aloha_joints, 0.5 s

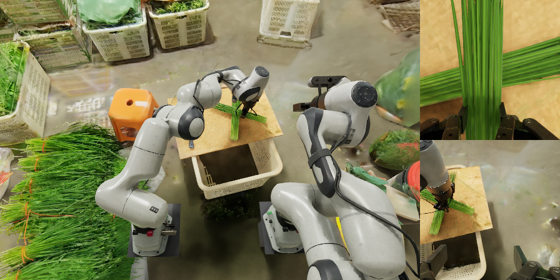R joints -6 -64 -5 -162 -2 126 -9, 350 -360 407, 48 -2 -88, 0 -100 3, 88. L joints -21 64 -33 -64 38 116 -126, 577 -171 37, 3 10 -99, 93 -36 -1, 42. Camera -197 45 1205, 46 -1 -89, -2 -100 0
[-0.368, 1.110, -0.568, -1.121, 0.664, 2.017, -2.199, 0.48, -0.105, -1.118, -0.093, -2.824, -0.028, 2.195, -0.164, 1.00]

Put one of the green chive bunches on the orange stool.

[-0.191, 0.895, -0.602, -1.399, 0.628, 2.076, -2.116, 0.02, -0.105, -1.118, -0.093, -2.824, -0.028, 2.195, -0.164, 1.00]
